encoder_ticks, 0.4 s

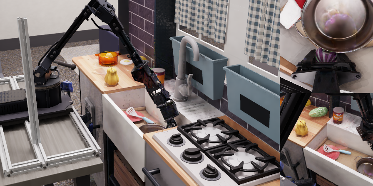R joints -24 40 19 -73 18 72, 336 -200 91, 25 -45 -86, 50 82 -29, 46. Camera -195 -1134 697, 37 83 -41, 91 -41 0
1779,2507,2262,1221,2255,2864,46

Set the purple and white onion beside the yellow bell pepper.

1804,2409,2323,1279,2280,2824,0
